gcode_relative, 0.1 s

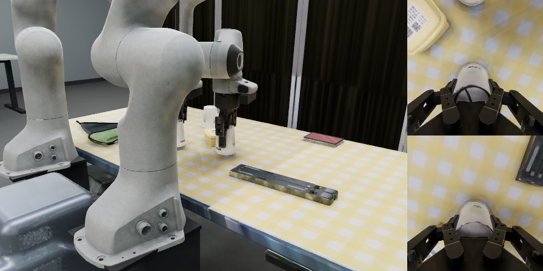R 405 -93 49, 0 0 -100, -93 -38 0, 60. L 338 73 49, 0 0 -100, -93 -37 0, 59. Camera -360 -764 392, 67 68 -31, 71 -70 0

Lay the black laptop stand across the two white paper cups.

T1 G91 G1 X-0.3 Y-0.1 Z-4.6 A0.0 B0.0 C0.0 S62.0
T2 G91 G1 X-0.2 Y0.2 Z-4.7 A0.0 B0.0 C0.0 S62.1
